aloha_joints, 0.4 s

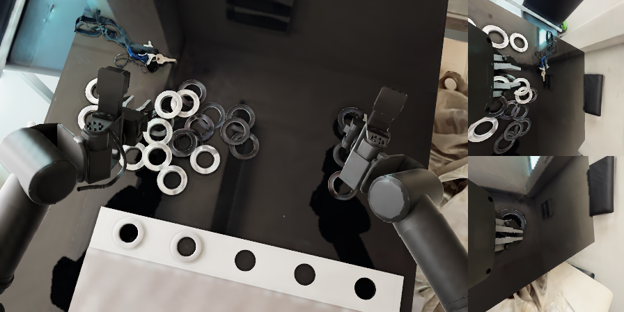R joints -35 -34 53 -84 -82 22 -53, 562 -211 39, 66 -13 -74, -19 -98 0, 10. L joints -1 34 -4 -118 59 60 35, 469 270 104, 69 -2 -72, -4 -100 -1, 30. Camera 185 3 968, 25 6 -97, 22 -98 0
[-0.023, 0.596, -0.077, -2.065, 1.036, 1.053, 0.605, 0.28, -0.613, -0.592, 0.918, -1.460, -1.428, 0.391, -0.922, 0.09]

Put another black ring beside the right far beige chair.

[-0.120, 0.531, -0.272, -1.936, 0.873, 1.021, 0.470, 0.28, -0.613, -0.592, 0.918, -1.460, -1.428, 0.391, -0.922, 0.00]
